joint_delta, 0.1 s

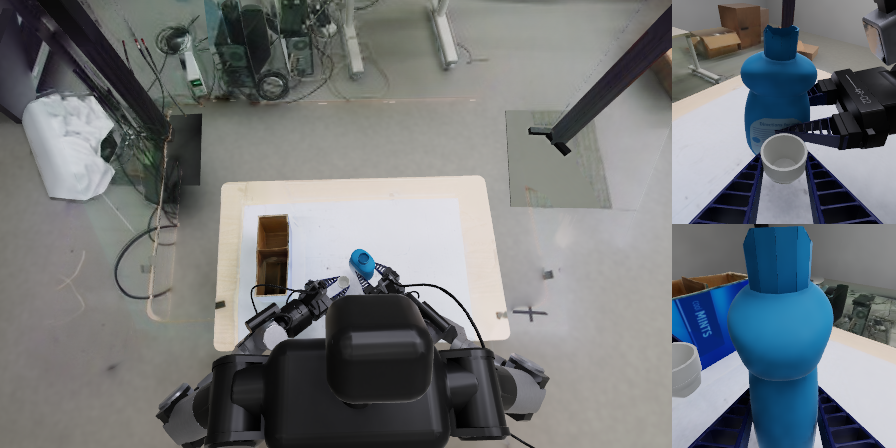R joints -1 -44 52 -100 -57 -19 -122, 326 -66 137, 75 64 -20, 65 -76 0, 49. L joints 9 38 -41 -114 82 8 154, 273 -1 166, 57 -77 -28, -78 -61 9, 37. Camera 57 41 1389, 31 -2 -95, -4 -100 1

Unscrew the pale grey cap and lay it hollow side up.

R477511528544514470523459 L420539364553419383430463
